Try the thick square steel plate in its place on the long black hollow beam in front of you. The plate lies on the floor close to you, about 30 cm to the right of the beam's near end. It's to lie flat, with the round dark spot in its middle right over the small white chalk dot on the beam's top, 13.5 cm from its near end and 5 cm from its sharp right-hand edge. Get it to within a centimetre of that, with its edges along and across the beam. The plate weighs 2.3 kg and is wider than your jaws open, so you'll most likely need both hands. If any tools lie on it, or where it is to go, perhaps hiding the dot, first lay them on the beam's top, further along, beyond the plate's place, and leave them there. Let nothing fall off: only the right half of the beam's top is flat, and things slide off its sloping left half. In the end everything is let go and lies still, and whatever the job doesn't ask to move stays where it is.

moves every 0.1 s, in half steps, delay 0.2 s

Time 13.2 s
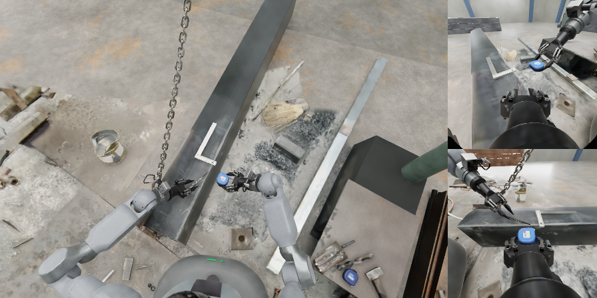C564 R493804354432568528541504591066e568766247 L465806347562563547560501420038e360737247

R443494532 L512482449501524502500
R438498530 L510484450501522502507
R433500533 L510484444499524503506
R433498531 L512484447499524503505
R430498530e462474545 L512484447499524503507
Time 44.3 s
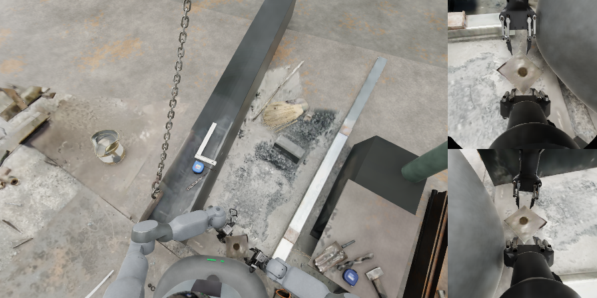C564 R524873275457585530562503579049e610744212 L503881292522595479435498424037e419762277

R504502499499500498487 L547476476494504489500
R507502502 L515492493
hold
hold
hold
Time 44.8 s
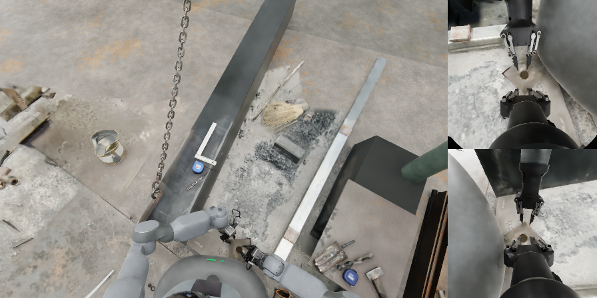C564 R522872276457585531561503579029e610745213 L511877288528593475433500426028e420762276

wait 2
R509504490500500500506 L497500503499498498500
R519508483500500500506 L495500504
R536518464497500499512 L492502503498500494512
R546524455497500497509 L494500500495500491512
R551528451497500497514 L487502505495498491518
R546526455497500497510 L487502506496498493512
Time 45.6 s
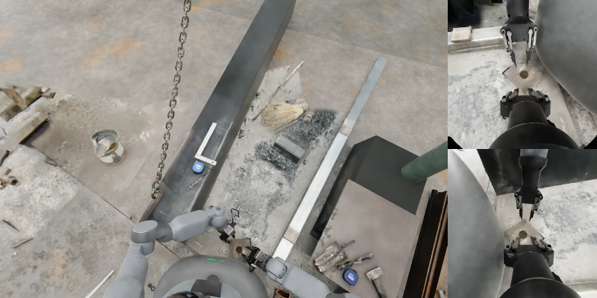C564 R527874272457585530561503579040e611743211 L509877288531591474433501426037e418762276

R533518468497500497507 L492502503497498497507
R525516475497500499507 L496506501499500496508
R520518478498498501505 L496508499498500494506
R520520478 L494508500
R511520488e494510489 L496514501
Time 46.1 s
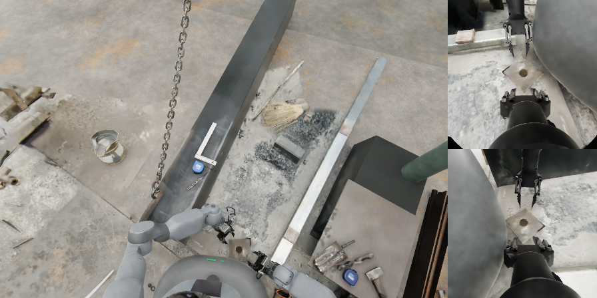C564 R535878265457586529561503579054e613741208 L508877289535589472433503425053e416762275

R504522492e490516491 L502518499
R497520499 L501518497
R496510501 L501512497
R496510499 L501510497
R497510499 L503510497
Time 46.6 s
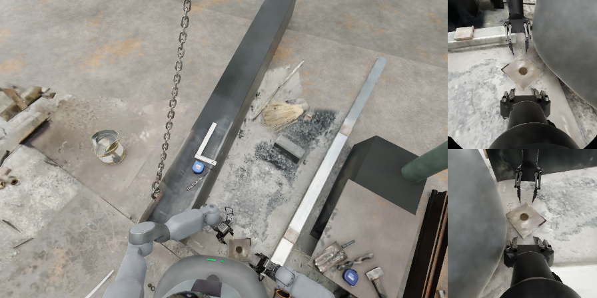C564 R537882263458586528560503580054e612743207 L507880289536589472434503425054e417763275

R497512499 L502512495
R497512497 L502514495
R495512498 L502514495
R494510496 L503510497
R496506495 L503506497
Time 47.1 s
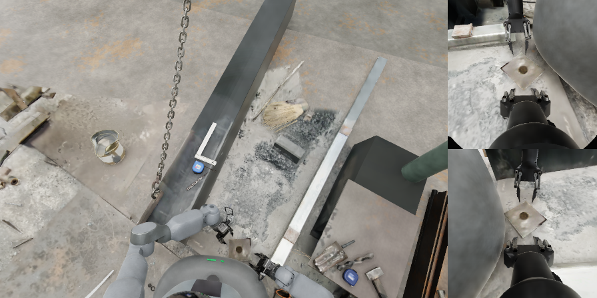C564 R537885264458586529560503580054e611744207 L507883289536589472434503425054e419763274

R496504495 L503502497
R496502495 L502502495
R496502495 L502502495
R496502495 L503500497
R496502495
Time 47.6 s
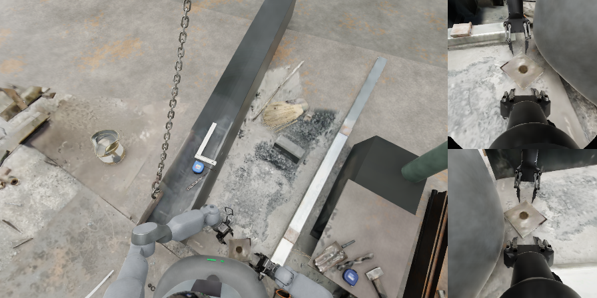C564 R537886264458586529561503580054e610745207 L507884289536589472434503425054e419763274

hold
hold
hold
hold
R497498503 L502500499
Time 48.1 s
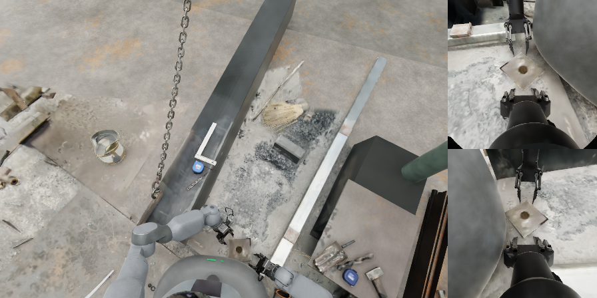C564 R536886263457586528560504580054e610745207 L507884289536589472434503425054e420764274

R494496506 L507500496
R486496513 L511500490
R481496519 L514500487
R478494522 L518500483
R479494524 L521498482
R479490526 L528494476
R473484526 L533490474
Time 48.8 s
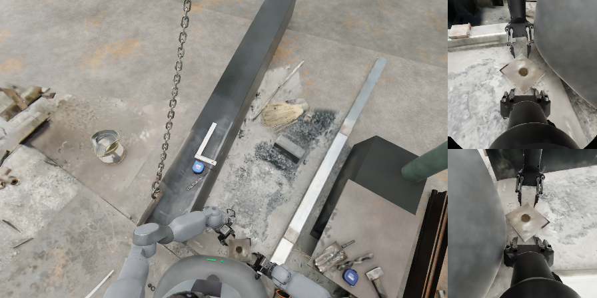C564 R533886265458587528560504580055e609746209 L509884287535590472434502425055e421764274

R467480528 L538486470
R462476532 L543482466496502495500
R459476535504500505500 L545482466496502493500
R455474536506500506500 L549480464495502491500
R450470540507500508500 L553480463495502491500
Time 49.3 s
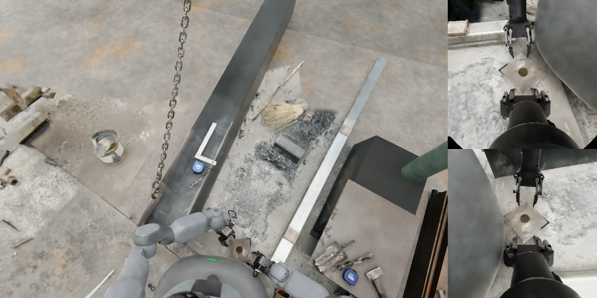C564 R533886266461589526561504579056e609747210 L509884286532591473435501424055e421764273

R447468541508500510500 L555478462497504491500
R445468544508500510500 L559476461497504491500
R441466545508500510500 L560476458494502489500
R441464545508500512500 L562474458494504489500
R440464546508500512500 L564474457494504489500
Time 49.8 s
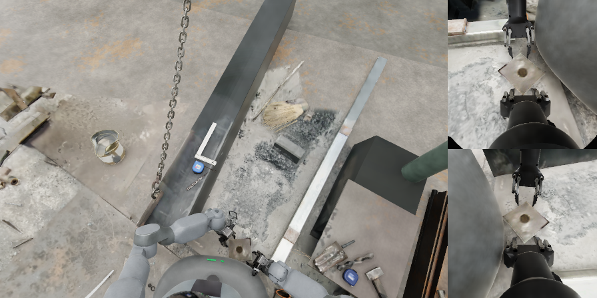C564 R534886266463589525561503579057e608747210 L509884286531591474435501424056e421764273

R440464546508500512500 L562474458494504487500
R440464546508498512500 L562474460494504487500
R440464546511498513500 L562474460494504487500
R440464546511500513500 L562474458494504487500
R440464546511500513500 L562474458494504487500
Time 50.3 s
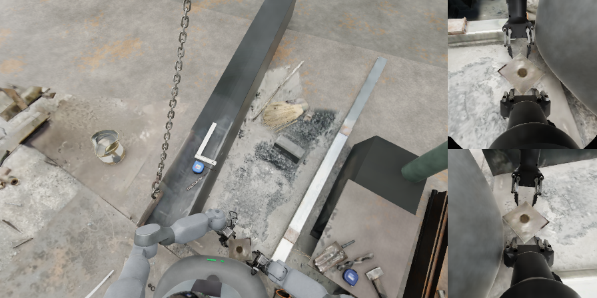C564 R534886266464590524561504579058e608747210 L509884286531592474435500424056e422765273

R440464546511500513500 L562474458494504487500
R440464546511498513500 L562474458494504487500
R440464546511498513500 L562474458494504487500
R440464546511500513500 L562474458494504487500
R440464546511500513500 L562474460494504487500
R440464546511498513500 L562474460494504487500
R440464546511498513500 L562474458494504487500
R439464544511500513471 L564474459494504487472
R441464543511500513471 L564472459494504487472
R439462544511498513471 L564472459494504487473
R440462546511498513490 L566472458494504487490
R440460546511498513490 L566470458495504487490
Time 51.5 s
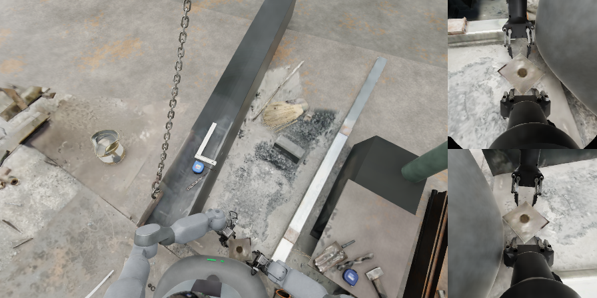C564 R534886266464590524561503579058e608747210 L509884286530592474435500424056e422765273

R438458547509498514490 L567468460495504487490
R436456549509500514490 L571466459493504485490
R433454552511500513490 L573464460493504485490
R430450555511498515490 L575458460493504485490
R428446556511498515490 L578454461493504485490
R428438556511498515490 L578444461493506485490
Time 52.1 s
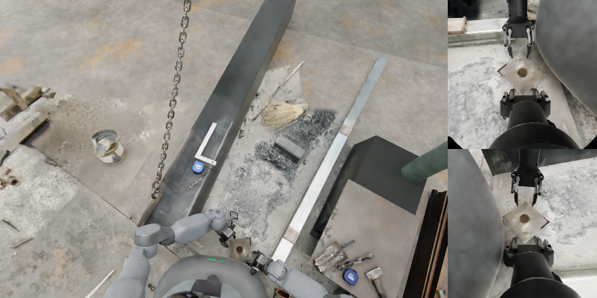C564 R534886266465590524562503579057e608747210 L509884286530592475436500423056e422764273

R429430558511498515490 L578438461494506483490
R429422558512498517490 L578428461494506483490
R426416557512498517490 L576424462494506483490
R426410557514500516490 L576420462492506482490
R426408557515498518490 L576418462492504482490
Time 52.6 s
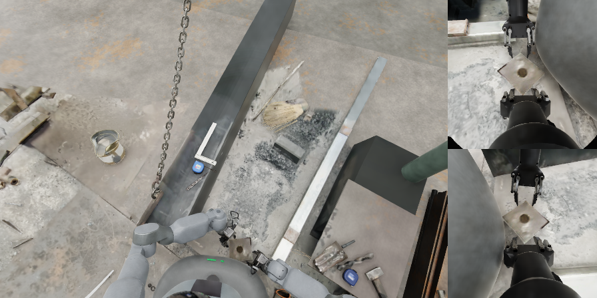C564 R534881266465591523561504579057e610745210 L510879286529593475436499423056e420763274

R426424555515498518490 L573432460492504484490
R426438555512498517490 L572448458492506484490
R423446554512498517490 L571454459492506482490
R423448554512498517490 L571456459492506482490
R423448554513498519490 L571456459492504484490
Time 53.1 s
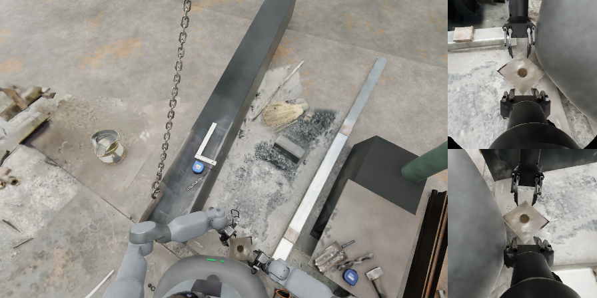C564 R534876266466591524562503578057e612742209 L510875286529593475436500423055e417762275

R425448553513498519490 L572456458492504484490
R425448553512498517490 L572456458492504484490
R425448553512498517490 L572458458492506484490
R425448553513498519490 L572458458492506484490
R425448553513498519490 L572458458492506484490
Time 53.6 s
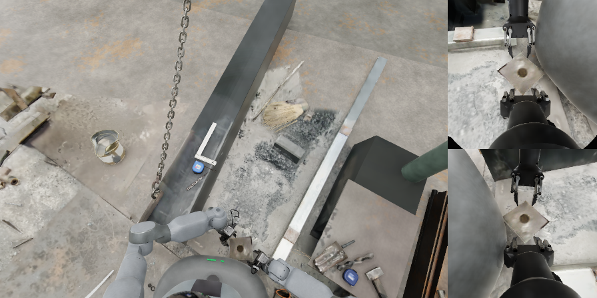C564 R534876266466591523562503578057e612741209 L510874286529593475436500423055e417761276

R425448553513498519490 L572458458492506484490
R425448553513498519490 L572458458492506482490
R425436559512498517490 L571446465492506484490
R424424568512498517490 L569434474492506484490
R425402583515496518490 L568412488492504484490
R427390588515496518490 L566400496492504484490
R427382590514498516490 L568394500494506483490
R429382590514498516490 L567396498494506483490
R428382586514496516490 L564396497492506484490
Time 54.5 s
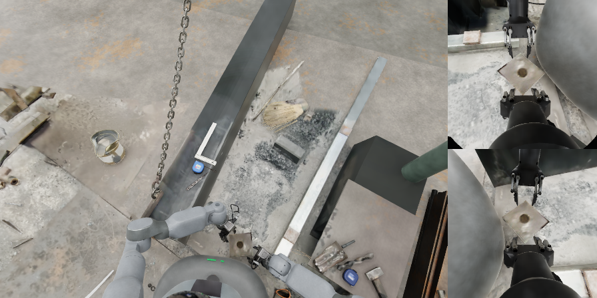C564 R534866273466591523562503578057e614738210 L509864293528593476436500423055e415758280

R430382585514496516490 L563396498492506484490
R430382585514496516490 L561396498492506484490
R431382583514496516490 L561398498492506484490
R433382582514496516490 L561398498492506484490
R435382581514494516490 L559398499492506484490
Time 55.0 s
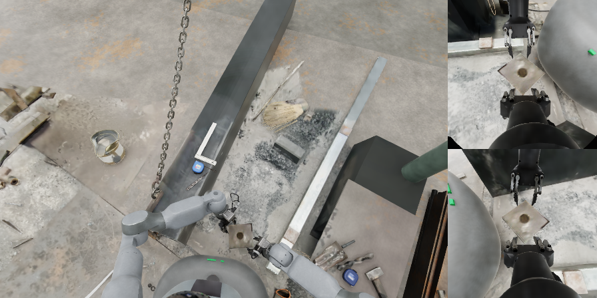C564 R533851283466591523563503578056e616733213 L508849303529593475436499423055e413751285

R434382579514494516490 L557398500493506485490
R435384577513494514490 L556400498495508485490
R432386574513492514490e506468549 L551402495495504485490
R430388568513490513490e507450565 L544404491493502485490e494462525
R430396554512486511490 L538410481490502484490e487460523
